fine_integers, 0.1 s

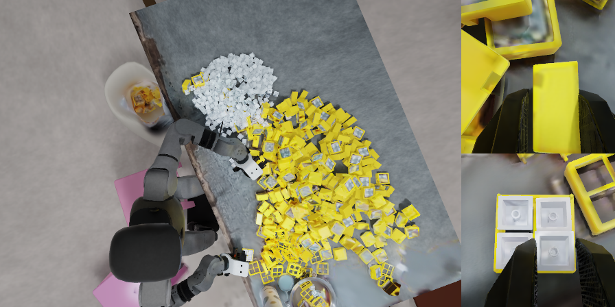R 245 -145 27, 67 -8 -73, -11 -99 1, 17. L 279 169 40, 40 -50 -77, -77 -64 2, 21. Camera 197 158 1062, 0 9 -100, 100 1 0
24471,-14457,2722,28780,-1501,11246,1744,27886,16868,3957,24522,-11323,8720,2081

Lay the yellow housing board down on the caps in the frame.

24655,-14556,2722,28782,-1468,11299,1208,27886,16868,3958,24550,-11311,8700,1410
